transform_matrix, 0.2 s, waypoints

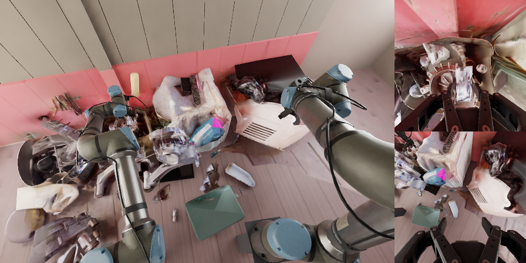R 520 -524 632, 19 21 -96, 47 -88 -10, 88. L 890 383 247, 3 1 -100, 3 -100 0, 56. Camera 15 -6 1387, 52 -7 -85, -14 -99 0
right matrix: 0.862 0.470 0.191 0.520 0.430 -0.877 0.215 -0.524 0.268 -0.103 -0.958 0.632; gripper: 0.088
left matrix: 0.999 0.033 0.032 0.890 0.033 -0.999 0.005 0.383 0.033 -0.004 -0.999 0.247; gripper: 0.056

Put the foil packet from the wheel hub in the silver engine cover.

right matrix: 0.862 0.470 0.190 0.520 0.431 -0.876 0.215 -0.524 0.268 -0.103 -0.958 0.632
left matrix: 0.999 0.041 0.033 0.891 0.041 -0.999 0.006 0.381 0.033 -0.004 -0.999 0.244; gripper: 0.057
